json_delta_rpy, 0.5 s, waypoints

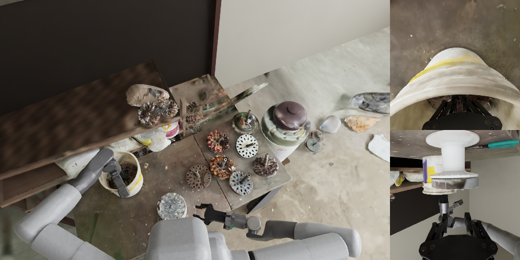R 227 -44 163, 33 91 -24, -94 34 0, 32. L 422 313 119, -1 0 -100, -41 91 0, 7. Camera 19 -29 1276, 50 -3 -87, -9 -100 -1

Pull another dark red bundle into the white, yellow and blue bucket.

{"left": {"position": {"x": 0.3, "y": -1.8, "z": -13.0}, "rotation": {"roll": -0.3, "pitch": -0.2, "yaw": 0.2}, "grip": 0.00}}
